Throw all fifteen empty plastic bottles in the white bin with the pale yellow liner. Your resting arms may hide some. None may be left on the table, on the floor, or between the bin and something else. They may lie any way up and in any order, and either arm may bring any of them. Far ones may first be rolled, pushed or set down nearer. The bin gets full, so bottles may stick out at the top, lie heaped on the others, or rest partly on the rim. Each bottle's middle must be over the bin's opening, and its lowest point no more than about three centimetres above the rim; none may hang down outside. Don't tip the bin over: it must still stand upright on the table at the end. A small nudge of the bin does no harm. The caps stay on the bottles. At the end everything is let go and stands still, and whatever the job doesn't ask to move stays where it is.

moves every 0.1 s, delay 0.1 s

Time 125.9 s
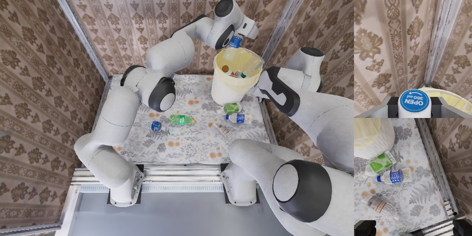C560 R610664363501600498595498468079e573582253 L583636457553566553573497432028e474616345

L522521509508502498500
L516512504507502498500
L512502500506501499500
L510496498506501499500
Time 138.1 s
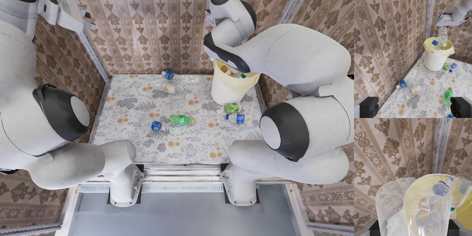C560 R560617432534578553575512434055e571572289 L415590411566566536548500412077e427571283

R575508477504508499500
R560542474502503499500
R546566473
R528574475
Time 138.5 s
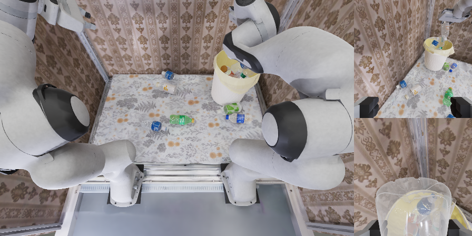C560 R583620431540575552567515427055e571572287 L415590411566566536548500412077e427571283

R515574477
R505562482
R500551487
R498537491
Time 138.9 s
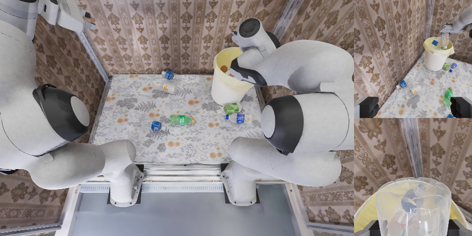C560 R591645426539576552568514428055e572572290 L415590411566566536548500412077e427571283

R497527494
R497516495
R497509496
R497503496501500499524
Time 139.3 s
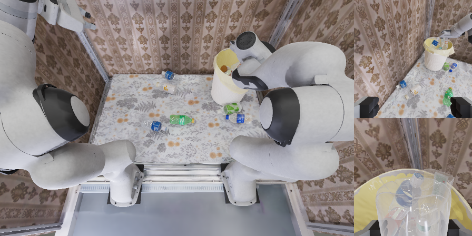C560 R591653426539576552568515428055e572572293 L415590411566566536548500412077e427571283

R497499496501500499524
R498497495501500499517
R498497495
R498497495
